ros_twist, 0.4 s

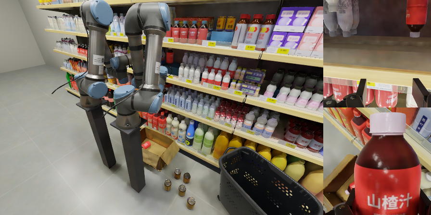R 428 -115 712, 33 35 -88, 71 -70 -1, 66. L 449 -22 1049, 97 -24 7, 24 97 0, 55. Camera -455 -775 1298, 69 49 -54, 58 -81 0

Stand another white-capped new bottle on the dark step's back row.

right_twist: {linear: {x: 0.083, y: 0.034, z: 0.255}, angular: {x: 0.83, y: -0.74, z: 0.14}}
right_gripper: {position: 0.025}
left_twist: {linear: {x: -0.003, y: -0.019, z: 0.000}, angular: {x: 0.00, y: 0.00, z: -0.04}}
left_gripper: {position: 0.054}
